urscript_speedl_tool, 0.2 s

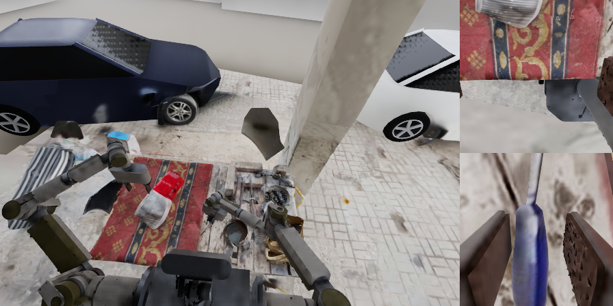R -79 1320 597, -21 98 -6, -90 -17 41, 31. L -389 857 534, 0 100 2, 99 0 -10, 84. Camera 1345, 3 74 67, 100 -3 0

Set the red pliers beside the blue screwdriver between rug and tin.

speedl(in_tool([0.026, 0.080, -0.305, -0.05, 0.03, 0.03]), a=5) # right
rq_move(165) # right
speedl(in_tool([0.000, 0.000, 0.000, 0.00, 0.00, 0.00]), a=5) # left
rq_move(0) # left
